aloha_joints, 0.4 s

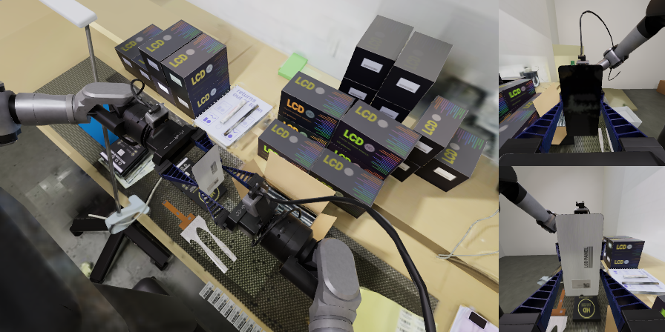R joints -30 -51 44 -86 24 -60 -24, 323 -20 212, 0 100 8, 100 0 0, 73. L joints -30 51 -43 -92 -22 -54 22, 323 -3 240, 0 -100 9, -100 0 0, 73. Camera 176 -238 749, 37 30 -88, 63 -78 0
[-0.522, 0.896, -0.751, -1.601, -0.388, -0.941, 0.376, 0.70, -0.519, -0.886, 0.760, -1.496, 0.417, -1.051, -0.414, 0.70]

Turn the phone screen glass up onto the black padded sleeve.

[-0.522, 0.896, -0.752, -1.602, -0.387, -0.940, 0.377, 0.63, -0.519, -0.886, 0.760, -1.496, 0.416, -1.051, -0.414, 0.85]
